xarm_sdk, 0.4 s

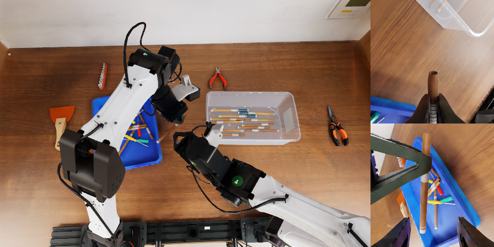R 259 33 172, 65 48 -59, -35 -51 -79, 42. L 328 35 159, -21 -35 -91, -72 -58 38, 7. Camera 67 30 794, 37 -2 -93, -3 -100 1
right.set_servo_cartesian([259.3, 32.6, 172.4, -126.8, -9.4, -46.6])
right.set_gripper_position(382)
left.set_servo_cartesian([328.4, 35.4, 158.9, 157.3, -7.4, -48.2])
left.set_gripper_position(65)

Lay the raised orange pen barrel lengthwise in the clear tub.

right.set_servo_cartesian([259.1, 32.8, 172.2, -126.8, -9.4, -46.6])
right.set_gripper_position(391)
left.set_servo_cartesian([328.3, 35.4, 161.4, 157.5, -7.8, -48.2])
left.set_gripper_position(0)
